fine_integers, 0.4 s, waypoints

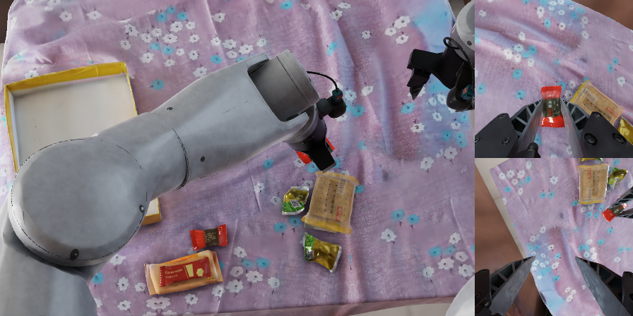R 294 -444 157, 0 0 -100, 71 71 0, 66. L 341 -267 56, -4 -38 -92, -100 -1 5, 27. Camera 100 2 825, 34 -17 -93, -44 -90 0
29382,-44432,15744,-12023,-28997,23,6555,34071,-26701,5554,20090,-19652,3423,2681

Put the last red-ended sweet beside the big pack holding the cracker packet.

29399,-44346,15796,-12188,-28955,29,6532,33278,-28317,3754,20023,-19617,3433,2264
